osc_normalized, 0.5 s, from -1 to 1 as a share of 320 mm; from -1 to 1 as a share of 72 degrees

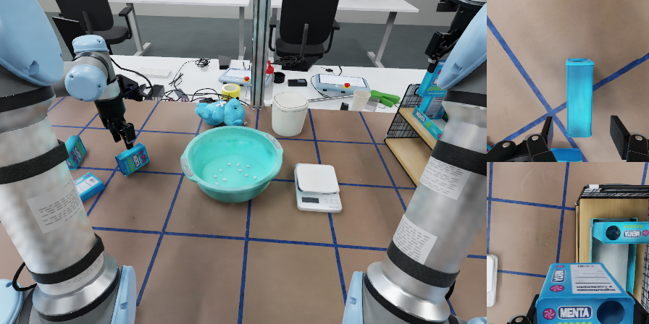R 673 -532 357, 0 0 -100, 14 -99 0, 81. L 560 415 121, 0 0 -100, -53 -85 -1, 61. Camera -111 -18 674, 74 5 -67, 7 -100 1

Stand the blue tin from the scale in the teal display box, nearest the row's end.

[0.035, -0.086, -0.032, -0.001, -0.002, -0.007, 0.08, 0.000, 0.000, 0.000, 0.000, 0.000, 0.000, -0.39]
